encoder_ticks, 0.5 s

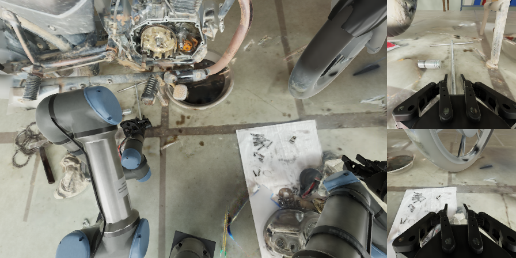R joints -138 -122 -102 -24 127 -57, 479 -650 208, 65 18 -74, 27 -96 0, 41. L joints -67 -155 -136 77 92 -2, 529 248 21, 75 34 -57, 42 -91 0, 35. Camera 279 -199 918, 26 16 -95, 23 -97 -10
483,658,888,1780,3497,1405,41,1281,280,503,2920,3091,2021,35

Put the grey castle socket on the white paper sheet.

483,658,888,1780,3497,1405,42,1337,400,445,2829,3038,2060,35
